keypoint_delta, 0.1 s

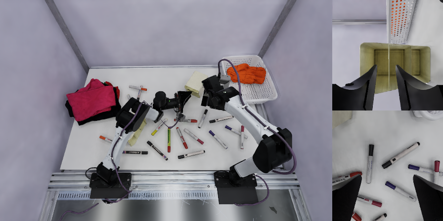R 241 787 493, 29 76 57, 94 -11 -33, 84. L 119 868 608, 98 0 18, 0 100 1, 31. Camera 970, -1 86 51, 100 2 0

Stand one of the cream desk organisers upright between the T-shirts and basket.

R500500500 L518501510499500499501509501
